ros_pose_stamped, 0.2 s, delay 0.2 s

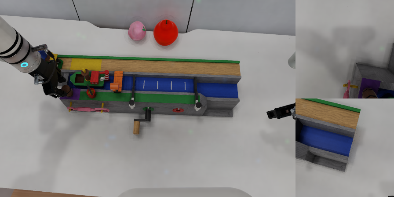R 342 -275 170, 20 7 -98, 34 -94 0, 39. L 381 286 161, 4 -17 -98, 97 24 0, 37. Camera 112 40 771, 38 2 -93, 6 -100 0
right_pose: {position: {x: 0.3419, y: -0.2750, z: 0.1701}, orientation: {x: -0.980, y: -0.169, z: -0.105, w: 0.019}}
right_gripper: {position: 0.0394}
left_pose: {position: {x: 0.3809, y: 0.2856, z: 0.1615}, orientation: {x: 0.613, y: 0.785, z: -0.057, w: 0.069}}
left_gripper: {position: 0.0366}

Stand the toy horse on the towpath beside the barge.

right_pose: {position: {x: 0.3417, y: -0.2748, z: 0.1702}, orientation: {x: -0.980, y: -0.169, z: -0.106, w: 0.018}}
right_gripper: {position: 0.0400}
left_pose: {position: {x: 0.3994, y: 0.3003, z: 0.1892}, orientation: {x: 0.730, y: 0.681, z: 0.019, w: 0.051}}
left_gripper: {position: 0.0373}
